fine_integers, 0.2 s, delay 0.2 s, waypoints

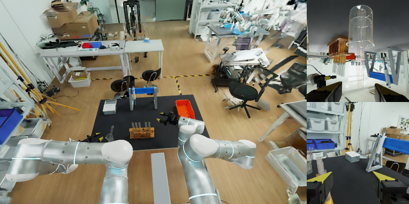R 654 -80 242, 51 84 -20, 86 -51 3, 60. L 553 445 160, 57 -81 -14, 82 57 0, 44. Camera -112 23 1243, 69 -5 -72, -8 -100 -1
65447,-7967,24219,-17747,-10391,-14769,6025,55275,44532,15962,8163,15620,-7083,4418

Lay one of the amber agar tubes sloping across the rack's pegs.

57879,-2334,17219,-17763,-8015,-15932,4800,55282,44451,15909,8172,15590,-7093,4522
